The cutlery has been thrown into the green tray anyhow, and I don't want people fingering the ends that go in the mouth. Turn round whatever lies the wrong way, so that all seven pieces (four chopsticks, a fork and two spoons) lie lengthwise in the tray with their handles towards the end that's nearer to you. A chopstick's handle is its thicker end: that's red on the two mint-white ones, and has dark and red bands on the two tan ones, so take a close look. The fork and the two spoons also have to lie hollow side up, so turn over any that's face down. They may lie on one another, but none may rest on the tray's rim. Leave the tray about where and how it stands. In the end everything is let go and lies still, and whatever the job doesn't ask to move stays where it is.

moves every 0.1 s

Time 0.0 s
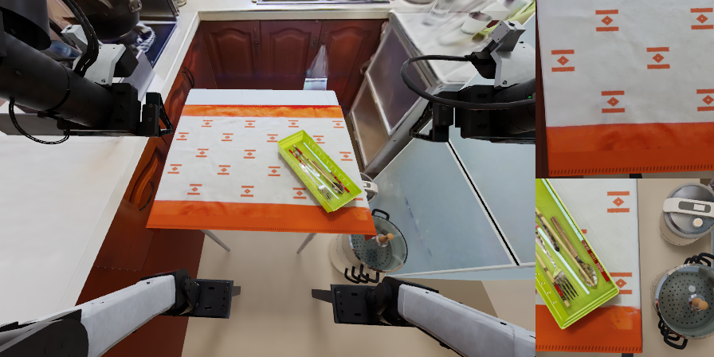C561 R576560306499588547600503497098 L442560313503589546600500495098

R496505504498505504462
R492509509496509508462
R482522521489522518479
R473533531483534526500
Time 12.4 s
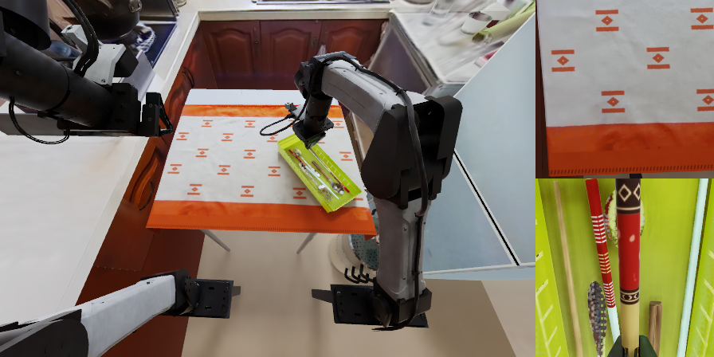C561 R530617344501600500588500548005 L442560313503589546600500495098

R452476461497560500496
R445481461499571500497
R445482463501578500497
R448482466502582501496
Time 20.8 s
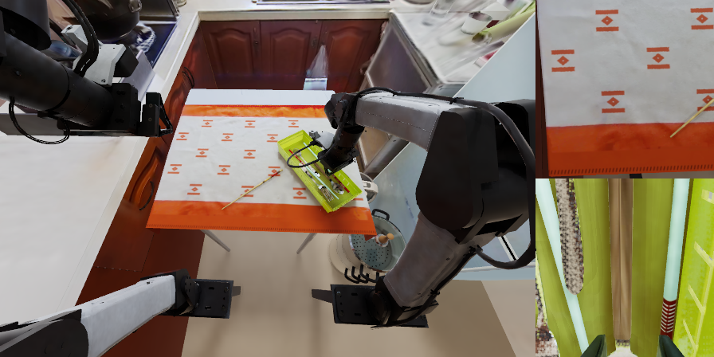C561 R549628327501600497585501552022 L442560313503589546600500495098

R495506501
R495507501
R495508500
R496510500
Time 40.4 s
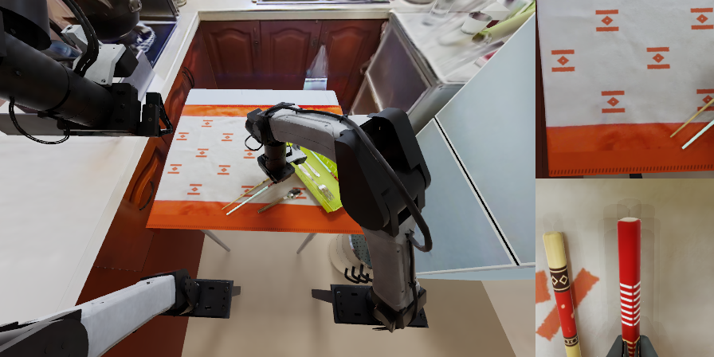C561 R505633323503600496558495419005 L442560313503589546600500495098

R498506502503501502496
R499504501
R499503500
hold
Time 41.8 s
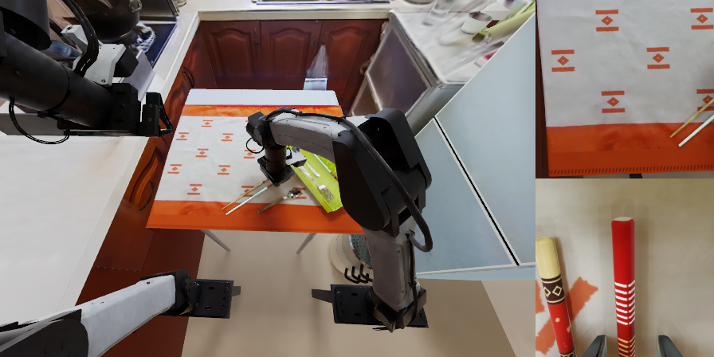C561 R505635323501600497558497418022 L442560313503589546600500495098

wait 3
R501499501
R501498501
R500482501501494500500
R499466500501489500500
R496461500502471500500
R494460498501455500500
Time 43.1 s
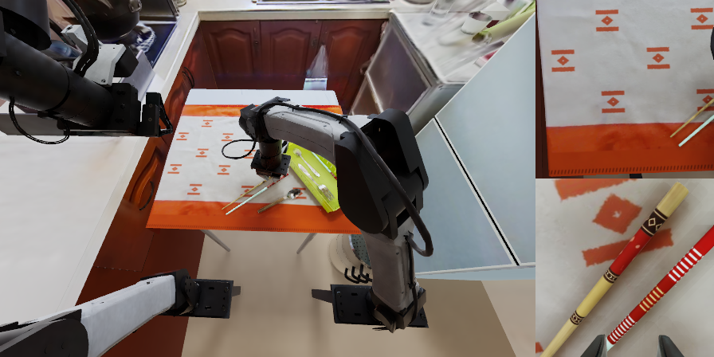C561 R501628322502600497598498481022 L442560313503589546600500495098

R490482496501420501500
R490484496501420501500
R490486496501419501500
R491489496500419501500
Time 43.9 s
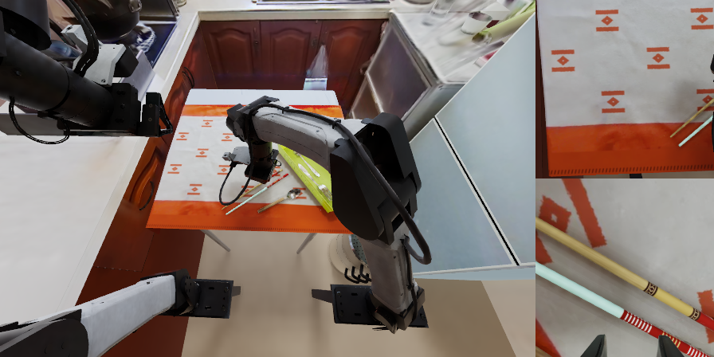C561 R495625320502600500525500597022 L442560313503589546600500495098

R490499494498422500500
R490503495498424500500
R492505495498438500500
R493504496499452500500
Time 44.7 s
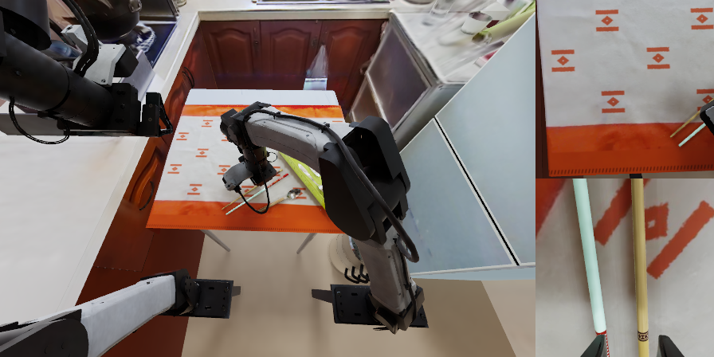C561 R492628320502600501444500583022 L442560313503589546600500495098

R499499496498495500500
R499499496498497500500
R499499496498497500500
R499499495498497500500
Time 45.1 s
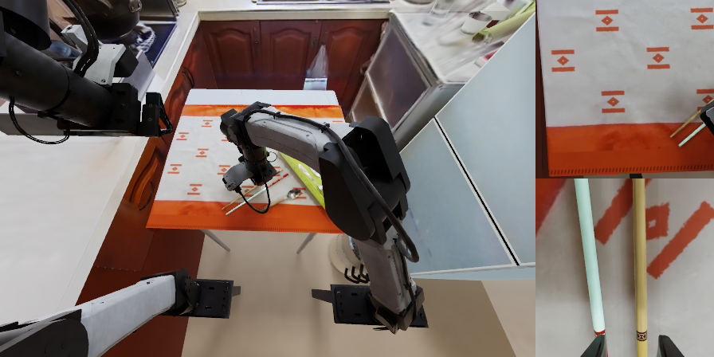C561 R492628320502600501443500582022 L442560313503589546600500495098

R499499495498497500500
R499499495498498500500
R500499495498498500500
R500499495497498500500
R500499495497498500500
R500499495497498500500
R500499495497498500500
R500498495497498500500
R500498495497498500500
R499497496
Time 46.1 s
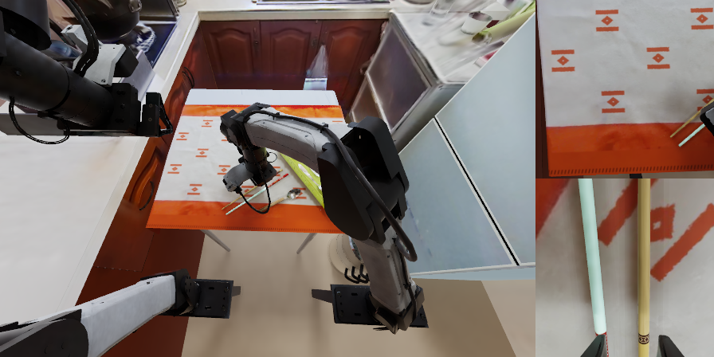C561 R493628319503600500442501582022 L442560313503589546600500495098

R499497496
R498497497
R498496497
R498496497
R498496497
R498496497
R498496497
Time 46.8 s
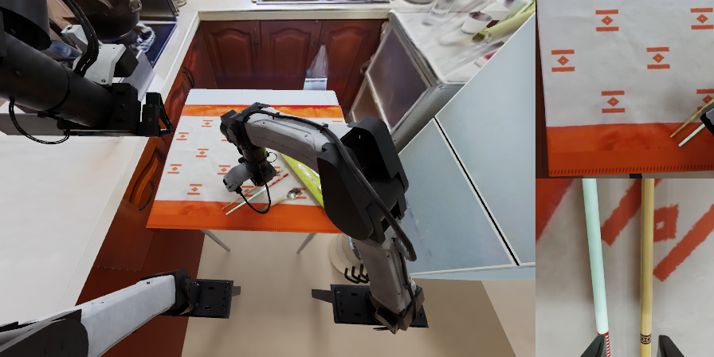C561 R493628319503600500442502581022 L442560313503589546600500495098

R498497497
R499498497
R499499498
R499499498
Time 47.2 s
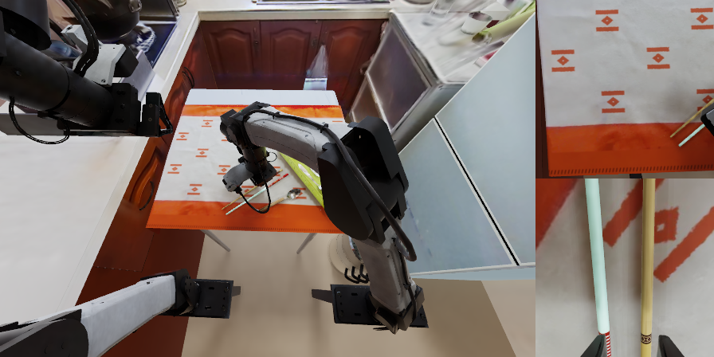C561 R492628319503600499442502581022 L442560313503589546600500495098

R500502497500500501529
R500504497500500501529
R501506496500500501516
R500506497
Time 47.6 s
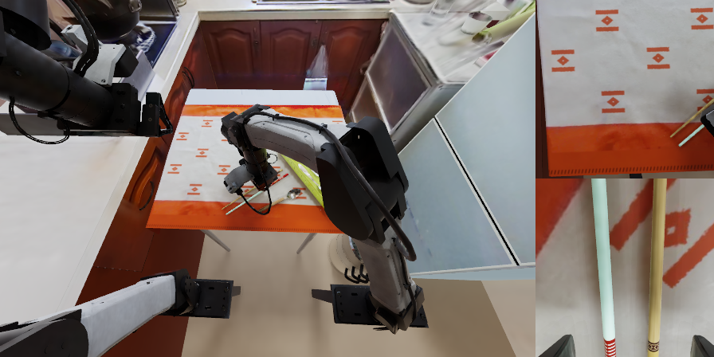C561 R493630318503600499442503581051 L442560313503589546600500495098

R500506497
R499505498
R498505499
R497504500
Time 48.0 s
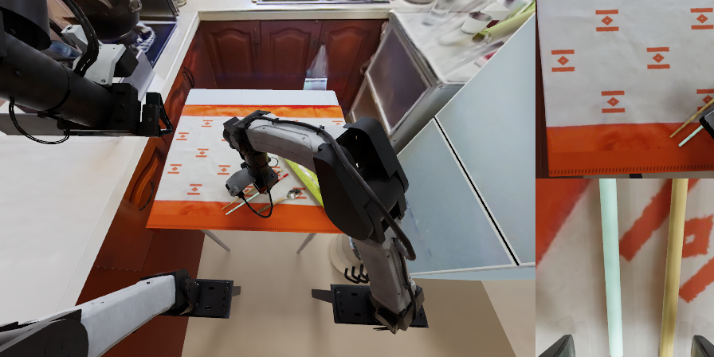C561 R494632317504600498442504581051 L442560313503589546600500495098

R497503500
R498505499
R498506500
R498505500
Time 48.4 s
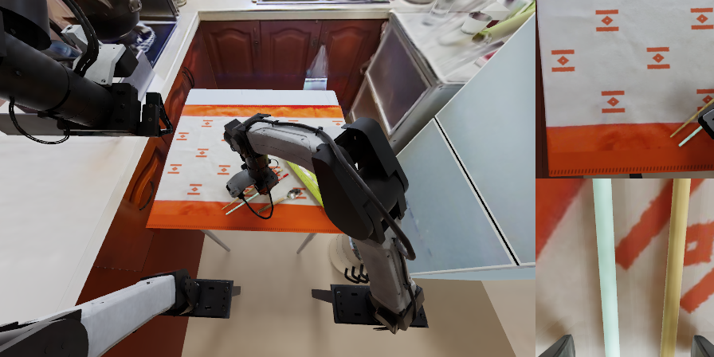C561 R494634318503600499442503581051 L442560313503589546600500495098

R497506500
R498508499
R499509498
R499511498
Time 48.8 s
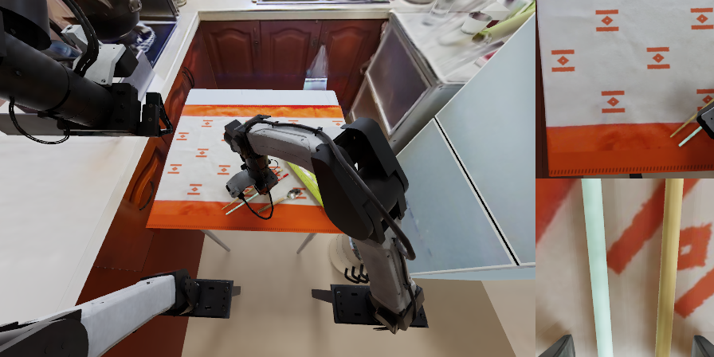C561 R493635318502600500442502581051 L442560313503589546600500495098

R500500500
R500500500
R500499500
hold
R499499501500500500460
R499499500500500500460
R499499501500500500468
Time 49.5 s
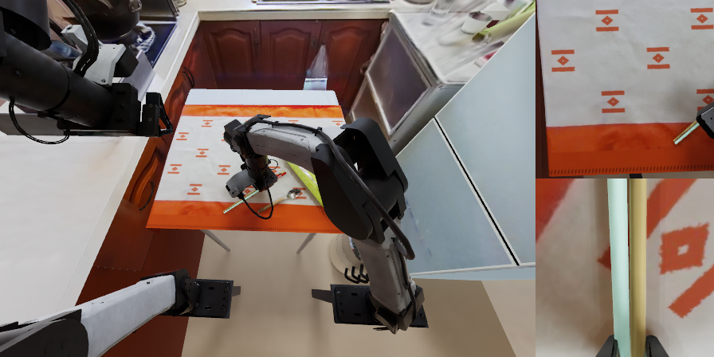C561 R493635318502600500442502581011 L442560313503589546600500495098

R500500500500500500488
R500500500500500500490
R500500500500500500490
R500500500500500500490
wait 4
R500492500
R500485500
R500464500
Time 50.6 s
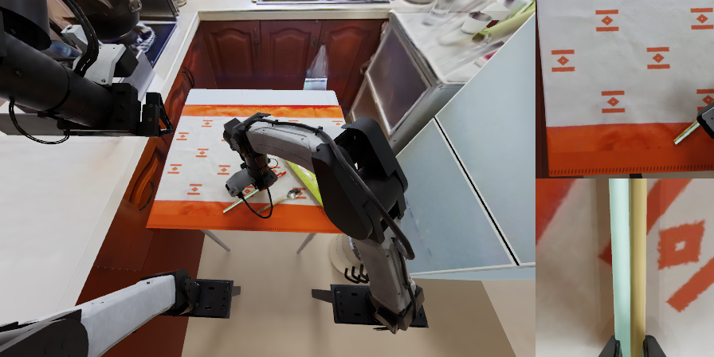C561 R493633318503600500442502581010 L442560313503589546600500495098

R500446500
R503438499500502500491
R508437496500503500491
R526454496498516499491
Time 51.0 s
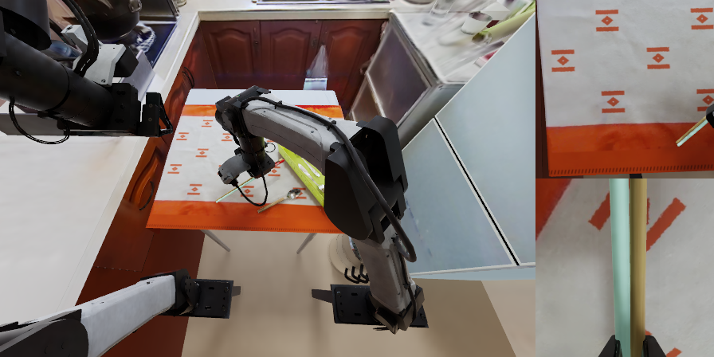C561 R491619320501600501442500582010 L442560313503589546600500495098

R540466499498528499491
R558476506499546500491
R571482513500560501491
R575485517502568502491
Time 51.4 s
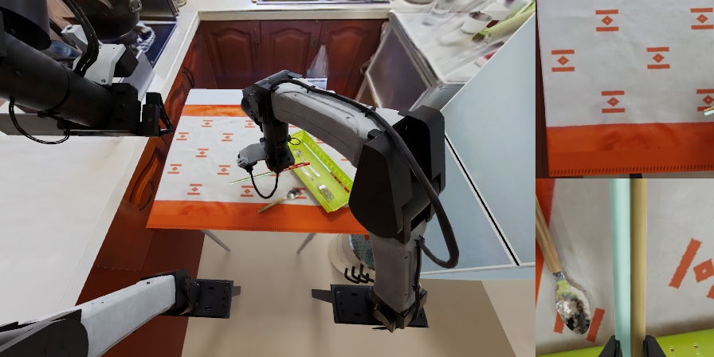C561 R509614322505600496481505598010 L442560313503589546600500495098

R571486520504571502491
R566487521505571502491
R565488521506572502491
R560493519506567502491
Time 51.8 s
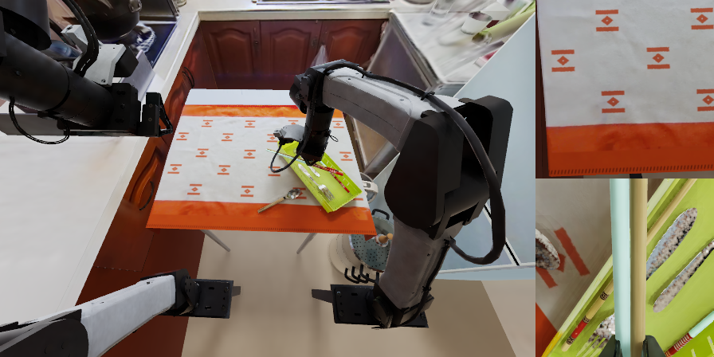C561 R530614327504600494542504591010 L442560313503589546600500495098

R554497517506561502491
R535508513506545502491
R519517510506530502491
R507517507506517502491
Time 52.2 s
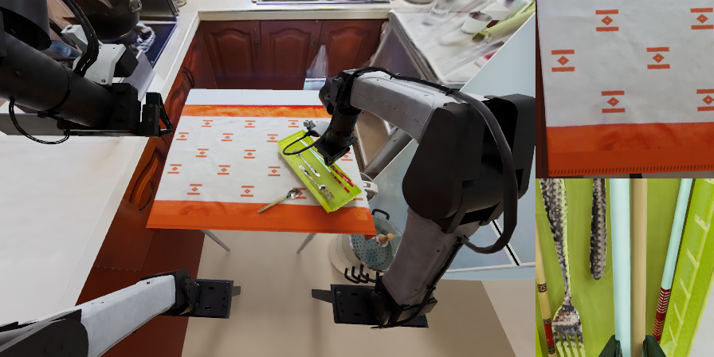C561 R546620330503600493582502558010 L442560313503589546600500495098

R500512508507510502491
R499503509507506502491
R499498508506504502491
R499495507505503502491
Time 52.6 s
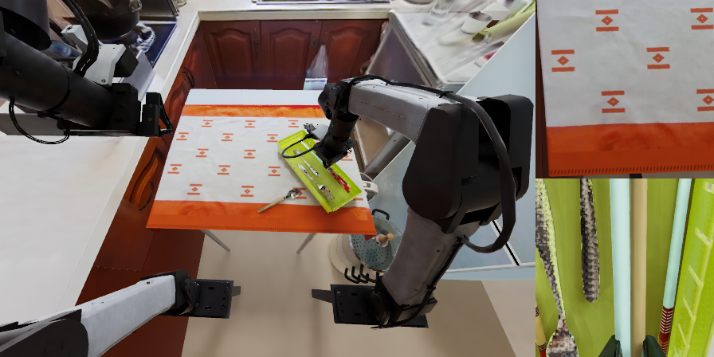C561 R546623331502600495584501554010 L442560313503589546600500495098

R500495505504503501491
R500495504504503501491
R500495504504503501491
R501495504504502501491
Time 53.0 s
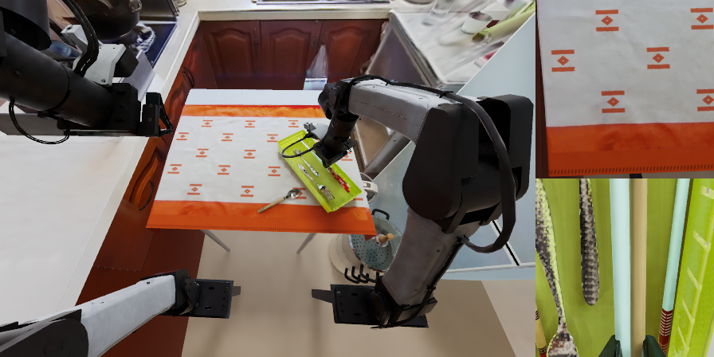C561 R546623331502600496584501554010 L442560313503589546600500495098

R501495503503502501491
R501495503503502501491
R500495503503502501491
R500495503503502501491
R500495503503502501491
R501495503503502501491
R501495503503502501491
R500495503503502501491
R500495502503502501491
R500495503503502501491
R500495502503502501491
R500495502503501501491
R500495502503501501491
R500495502503501501491
R500495502503501501491
R500495502503501501491
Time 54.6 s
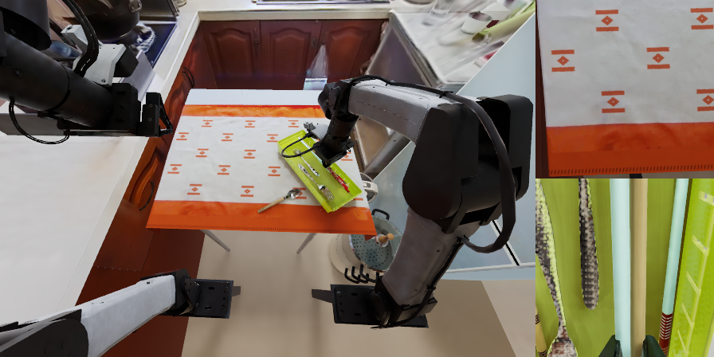C561 R545623331501600496585501553010 L442560313503589546600500495098

R500495501
R500494501
R500494502
R501495501
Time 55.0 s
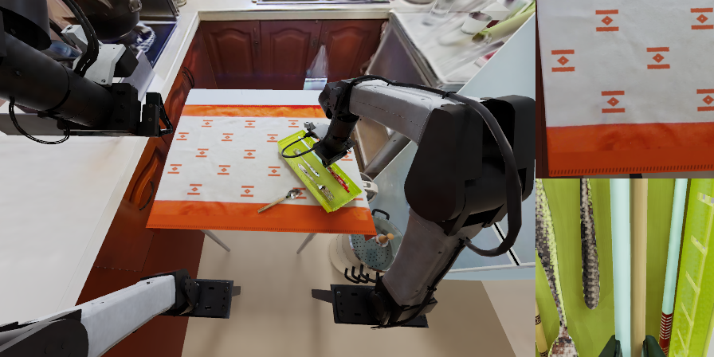C561 R545623331501600498585500553010 L442560313503589546600500495098

R501496501
R501496501
R502499501
R503502501
R503503501
R504504502
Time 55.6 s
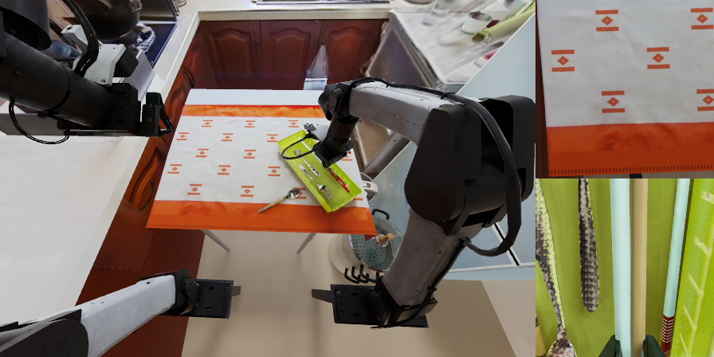C561 R545624331501600497585501553010 L442560313503589546600500495098

R505505503
R505506502
R504507502
R502508502
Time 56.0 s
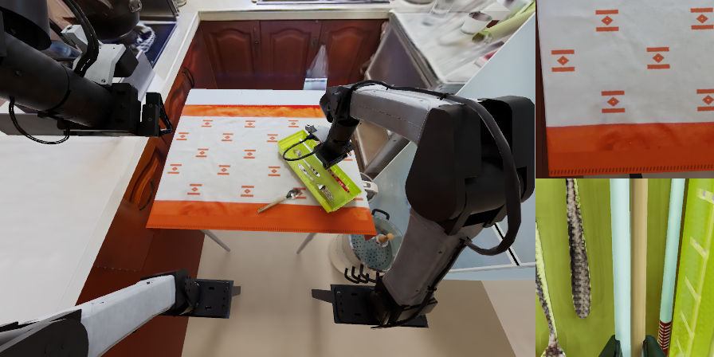C561 R546626331501600498585500552010 L442560313503589546600500495098

R502507502
R502508502
R502510501
R502510501
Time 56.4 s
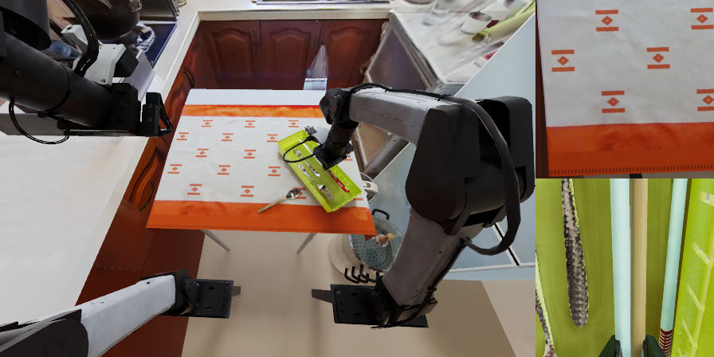C561 R546627331501600499585500552010 L442560313503589546600500495098

R502511501
R502512502
R502512501
R502514500
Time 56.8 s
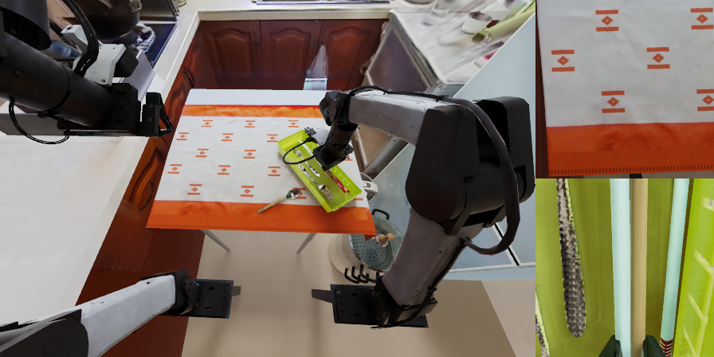C561 R546629332500600500585500552010 L442560313503589546600500495098

R502516500
R502515500
R502517500
R502518499
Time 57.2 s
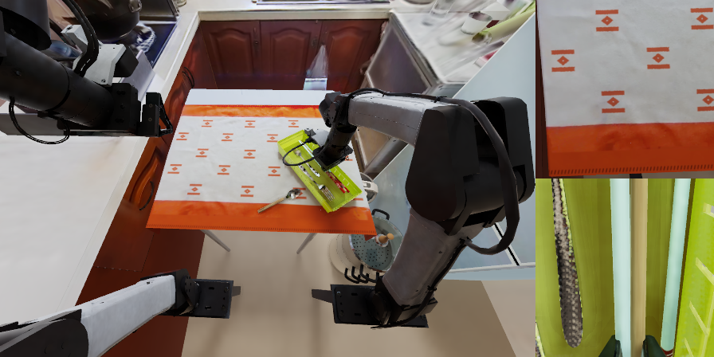C561 R546630332500600501585499552010 L442560313503589546600500495098

R502519498497500499491
R502520498497500499491
R502520499497500499491
R502518499
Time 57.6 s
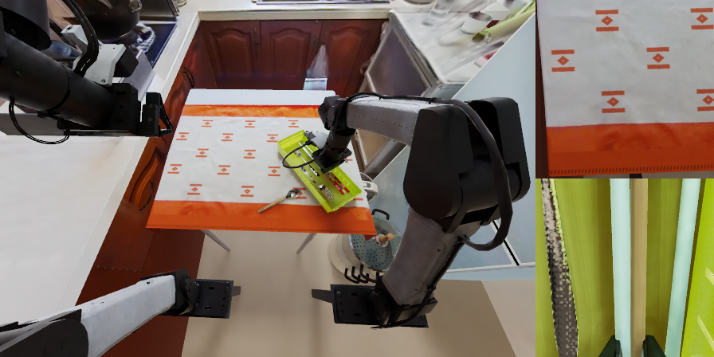C561 R546633332500600500585499552010 L442560313503589546600500495098

R502519499
R502519498
R503519498
R503521498
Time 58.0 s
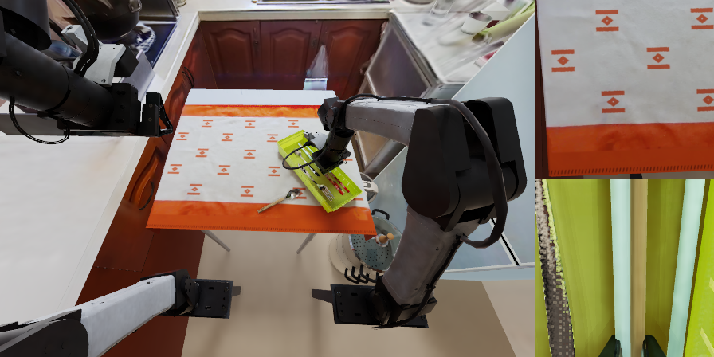C561 R546634332500600501585499552010 L442560313503589546600500495098

R500500500500500500491
R500500500
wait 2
R500501500500500500514
R500501500500500500509
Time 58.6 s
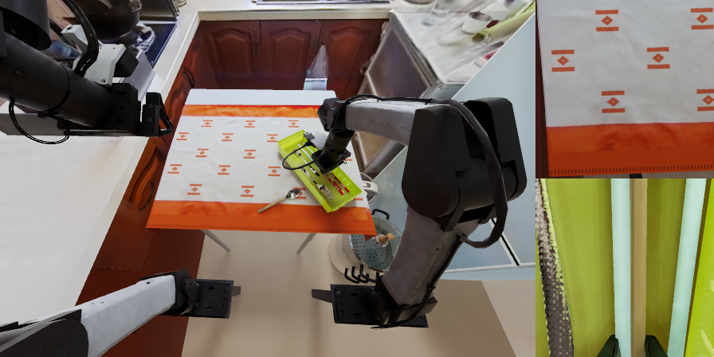C561 R546634332500600501585499552016 L442560313503589546600500495098

R500501500500500500507
hold
hold
hold
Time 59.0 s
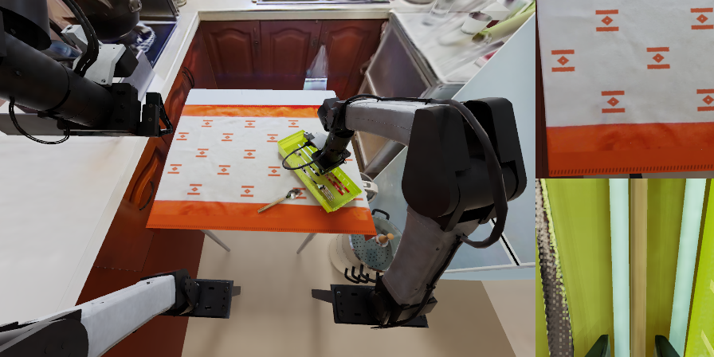C561 R546634332500600501585499552020 L442560313503589546600500495098

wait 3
R496487500
R492475501499500500500
R479473504498499499500
R467476506497499499500
R472487500496499499500
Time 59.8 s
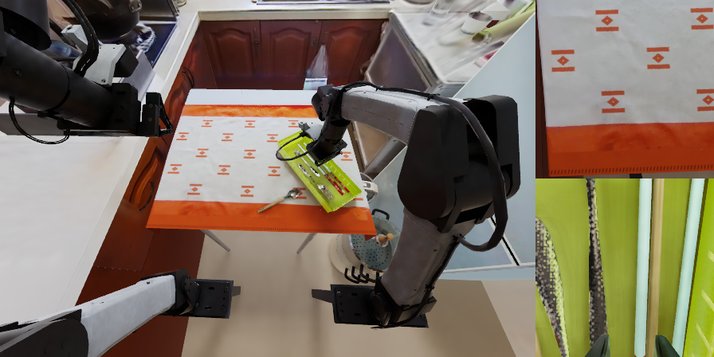C561 R539626336499600504585498553020 L442560313503589546600500495098

R486501493494500498500
R500509490493502497500
R505509494494502498500
R504508496496502498500
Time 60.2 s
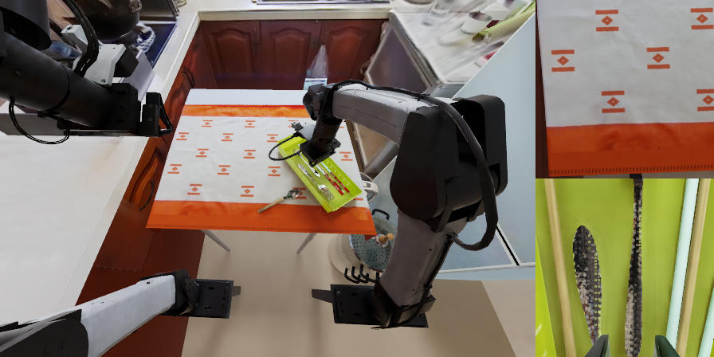C561 R536625334500600501584500554020 L442560313503589546600500495098

R504507498496501498500
R504506498497501498500
R504507498497501498500
R503506499497501498500
R503506499497501498500
R504506499497501498500
R503506499497501498500
R503506499497501498500
R503506499497501498500
R503506499497501498500
R503506500497501498500
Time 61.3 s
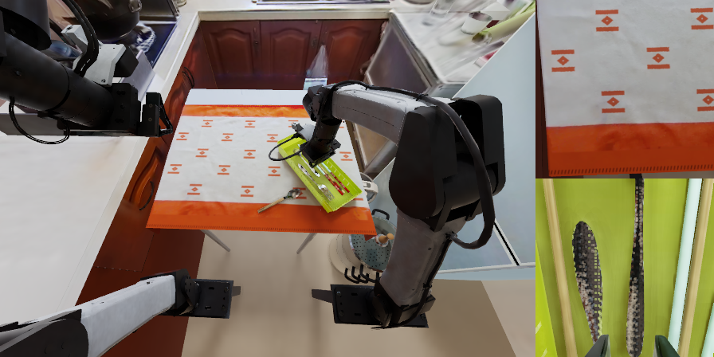C561 R536626333500600499585500553020 L442560313503589546600500495098

R503505500
R503502501
R502499501
R502499502
R502499502
R502499502
R502499502
R502499502
R502499502
R503502502
R503505502
R503507502501501500500
R503510502
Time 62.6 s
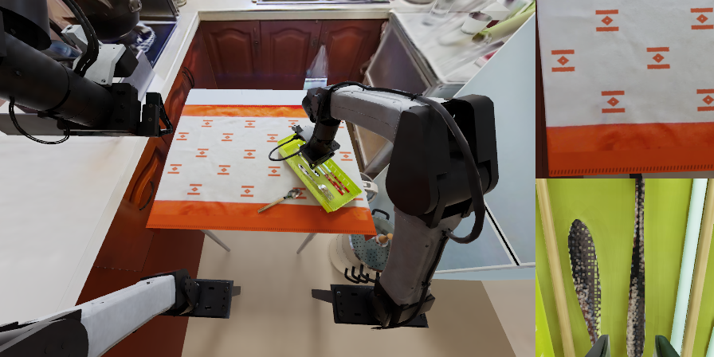C561 R537627333501600497585501553020 L442560313503589546600500495098

R503512501500502500500
R503512501
R503513501
R503514500
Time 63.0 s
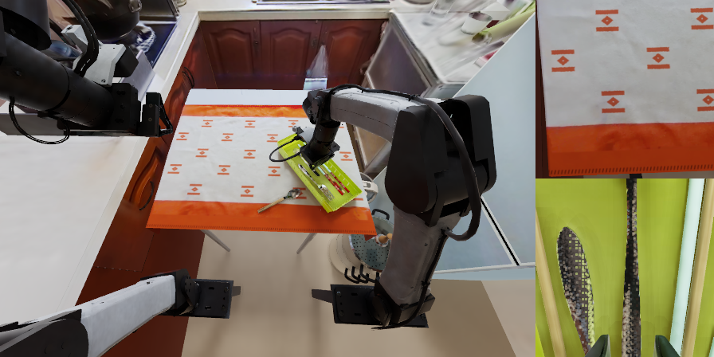C561 R537629334501600498585501552020 L442560313503589546600500495098

R502513499
R502514499
R502514499
R502514499
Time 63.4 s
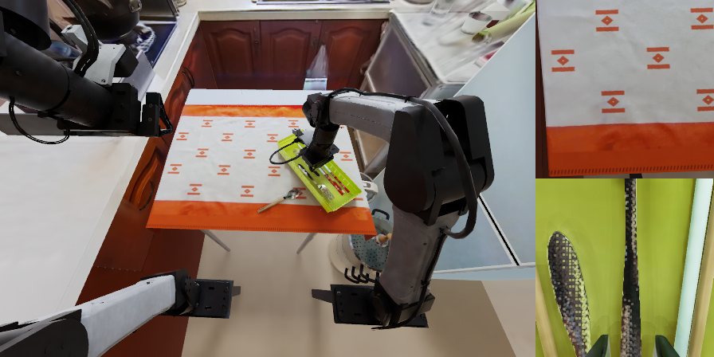C561 R537632333501600497586501552020 L442560313503589546600500495098

R502514500
R502514500
R502513500
R502514499
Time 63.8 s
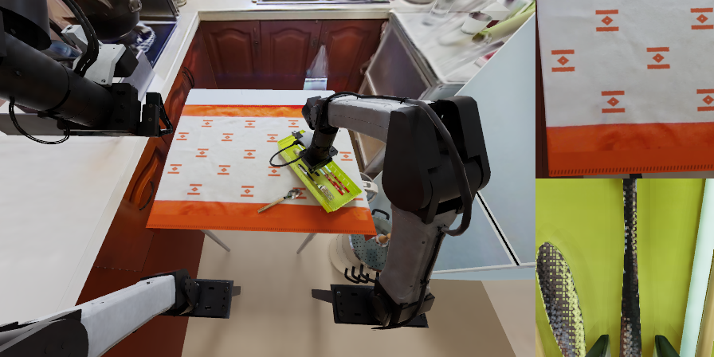C561 R537634333501600498586501552020 L442560313503589546600500495098

R502514500
R502514499
R500500500
hold
R500499500
hold
R500500501501500500481 L502501501501499498460
R500500501501500500481 L503501502502499497460
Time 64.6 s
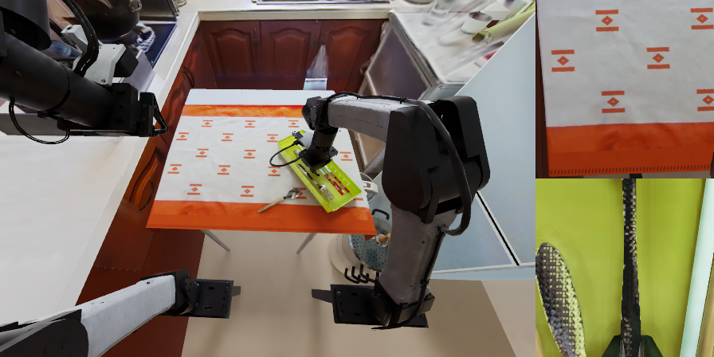C561 R537634333501600497586501551008 L442560313503589546600500495069

R500500501500500500493 L517508509510494482465
R500500501500500500493 L530513516518490468485
R500491501501500500493 L548517526523489448492
R500482501 L559512539528489434500
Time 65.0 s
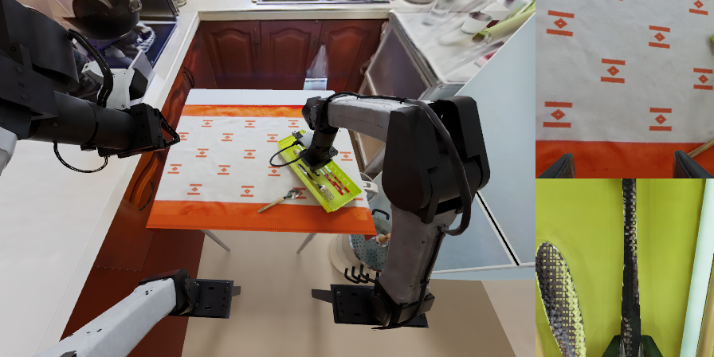C561 R537634333501600497586501551008 L451571314524580555595469503045

R500462501 L566508548523497426500
R499443501 L570502551519506423500
R495431498507509508493 L570493551511518427500
R491426493511518516493 L572490547506528431500
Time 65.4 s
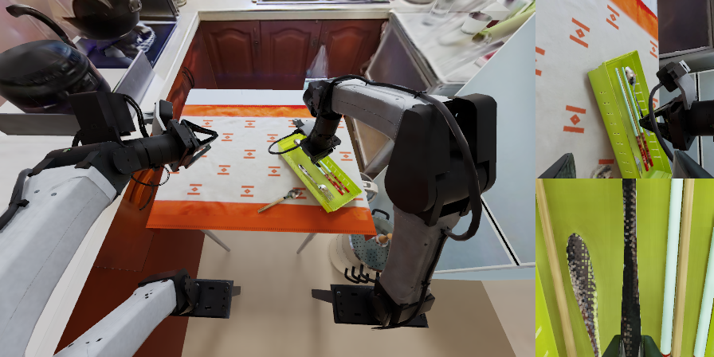C561 R536621335498600501588501548008 L468583326565545561554416504045

R483428486516531533493 L574492540499539440500
R475435486520541546493 L574497532494547447500
R467442488518543559493 L566496520494545460500
R458440500518540567493 L558495508495540471500
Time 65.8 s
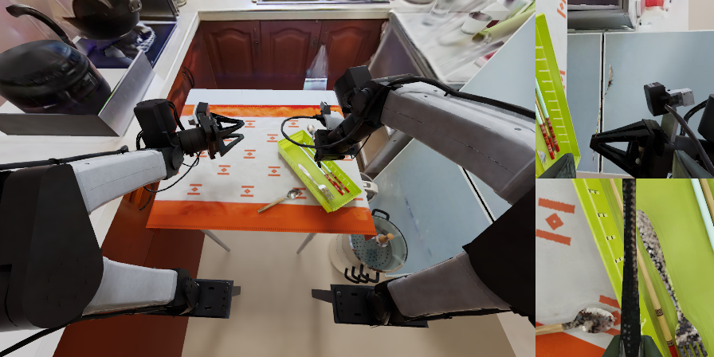C561 R533605325465591522594532512008 L485589338592513537512401505045

R453438509515531572493 L548487497500531482500
R452435510513522573493 L536478490506519490500
R453440508509509571493 L526473487509509495500
R455443504508498569493 L523480491508505497500
